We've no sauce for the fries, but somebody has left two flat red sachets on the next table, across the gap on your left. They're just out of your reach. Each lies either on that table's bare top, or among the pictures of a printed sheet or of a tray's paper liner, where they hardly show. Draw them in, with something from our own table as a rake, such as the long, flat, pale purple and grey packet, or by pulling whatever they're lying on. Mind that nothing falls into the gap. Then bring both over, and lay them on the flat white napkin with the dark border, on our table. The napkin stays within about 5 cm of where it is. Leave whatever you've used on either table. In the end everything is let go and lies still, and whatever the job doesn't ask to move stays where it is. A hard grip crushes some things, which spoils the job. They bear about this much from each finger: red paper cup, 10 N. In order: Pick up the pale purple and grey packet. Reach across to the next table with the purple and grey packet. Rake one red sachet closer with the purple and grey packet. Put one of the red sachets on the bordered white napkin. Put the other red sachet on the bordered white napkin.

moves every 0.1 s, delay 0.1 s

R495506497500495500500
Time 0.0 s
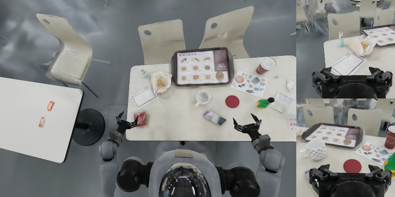C573 R591791292480556581597501523102e578751146 L423789300527556578595498469102e415744151

R489511495499490499500
R484521490497484499500e534483500
R479526489497480499500e541481504
R478530486497478498500
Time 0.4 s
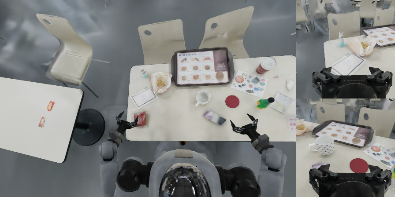C573 R586796290467556576592500540102e585748147 L423789300527556578595498469102e415744151

R476530486497477498500
R478532488496477498500
R480532492497478498500
R484532498497478499487
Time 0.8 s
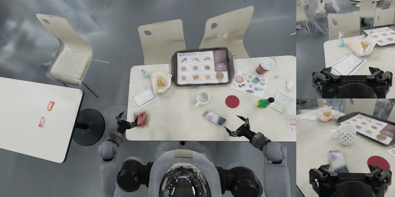C573 R575809284444561556571499571102e604745156 L423789300527556578595498469102e415744151

R487532503497479499487
R493526505498484498485
R494520504499488499492
R497511502499494500495
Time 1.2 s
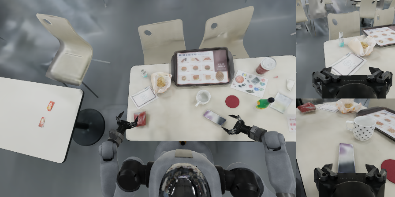C573 R571819286433563540551501586086e615747168 L423789300527556578595498469102e415744151

R500504501
hold
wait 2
R498503500
R497505500
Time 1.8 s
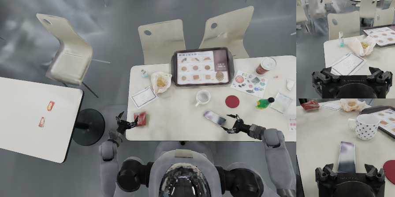C573 R570821286432563538550501586085e617748171 L423789300527556578595498469102e415744151

R497505501
R497505501
R497505502
R497506501
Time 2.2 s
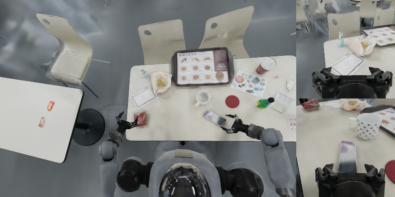C573 R569823286432563538550502587085e617749171 L423789300527556578595498469102e415744151

R497505502
R497505501
R497505502501501499500
R497506502
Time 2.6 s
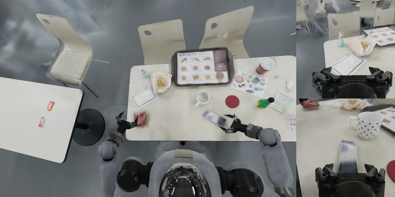C573 R568825287433563539551501586085e616750172 L423789300527556578595498469102e415744151

R495505501
R496504501
R497505501
R497506502
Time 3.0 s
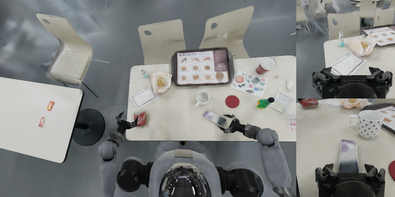C573 R567826287433563539551501586085e616751172 L423789300527556578595498469102e415744151

R497505502
R498505501
R498506501
R499506501
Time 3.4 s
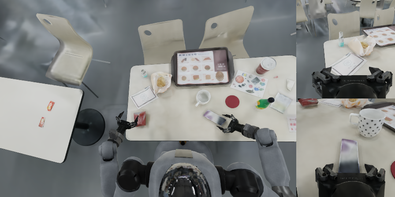C573 R566829287433563539551501586085e615752173 L423789300527556578595498469102e415744151

R499505501
R500506501
R500505500
R500505500
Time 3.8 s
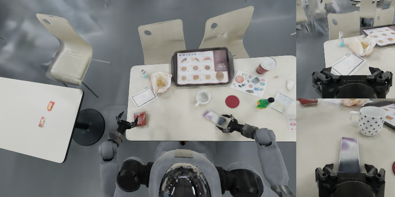C573 R565830287433563539551501586085e615753173 L423789300527556578595498469102e415744151

R500506501
R500500500
R500500500
hold
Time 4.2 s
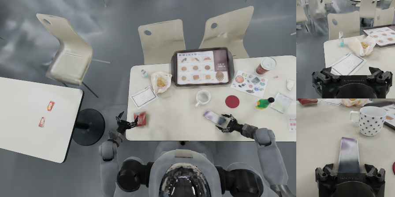C573 R565831288433563539551500586085e615753173 L423789300527556578595498469102e415744151

hold
R500498500501500500460
R500495500501500500460
R501496500500500500462
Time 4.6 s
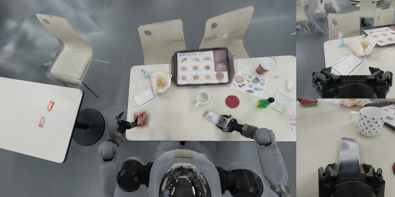C573 R565830288433563539551500586056e615753173 L423789300527556578595498469102e415744151

R501498501500500500480
R500498501500500500485
R500498500500500500485
R500498500500500500485
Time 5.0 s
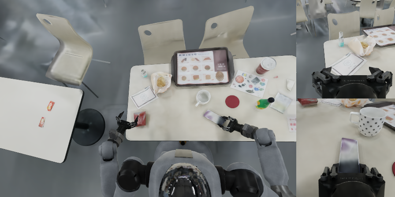C573 R565830288433563539551500586052e615753173 L423789300527556578595498469102e415744151

hold
R500493500
R500487500
R500490501
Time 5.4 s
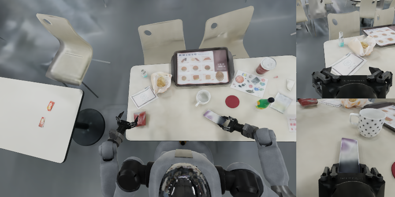C573 R565828288433563539551501586052e615752173 L423789300527556578595498469102e415744151

R499496500
hold
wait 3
R492499497500495500490
R484497495500490500490
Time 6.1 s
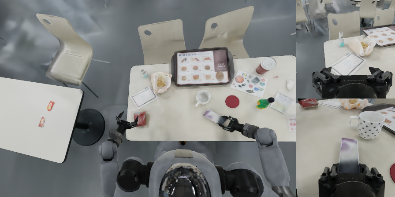C573 R564826287432563537549501587052e616752174 L423789300527556578595498469102e414743151

R473495492500484500490 Le487487499
R466495490500480500490 Le484483498
R457495491501478500490 L501502499
R451496492501477500490
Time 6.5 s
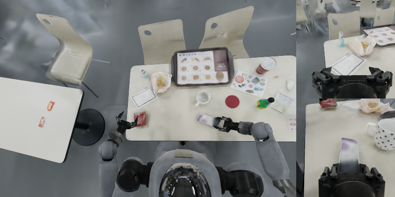C573 R551824283425563518525501597052e620754184 L423789300527556578595498469102e411740151

R441497495500478500490 Le487486500
R435499499501479500490 Le484482499
R442502501501483501490 L510504496500505500500
R454506502500488501490 L520505495501509499500
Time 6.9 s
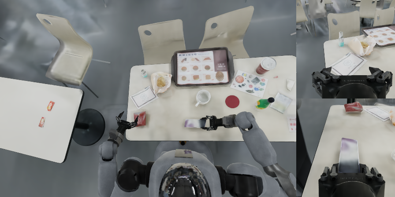C573 R530824281423564498498501600052e619762198 L424789300528556578595498467102e408737151

R475513502500494500490e496508523 L531510491501513498500
R488516501e502500512 L539513489501517498500
R499512499500500500529 L543516487501519498500e470488514
R500505499500500500529 L544516487502520497500
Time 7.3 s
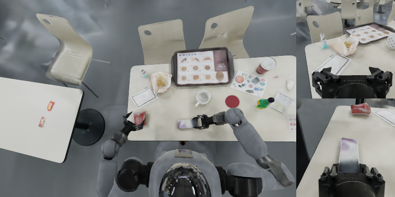C573 R520828282423563492490501600054e616767207 L438793296545554571585497448102e402735154

R500501500500500500523 L546517486501520497500
R500501500500500500507 L545516488501520497500
R507490501e512489503 L546516488502520497500
R514479501e519482503 L544519488502520497500
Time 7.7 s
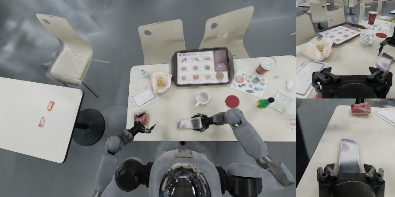C573 R521828281422562492491501600080e618764206 L460800290569550553562497422102e390736166

R530470504501504499500 L543521488501520497500
R539465504501508500500 L541523489502520498500
R551469504500513500500 L540526488502520497493
R556472503500517501500 L539528488501519497493
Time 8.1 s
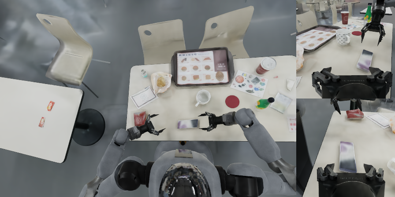C573 R535814284421561501502501600080e627752200 L479809285584545530535498406100e383745182

R555477501500517500500 L535528490501518498492
R552479500500516500500 L533525490501517498495
R540483500500512500500 L524520493500512498500
R530488500500509500500 L518515495500509498500
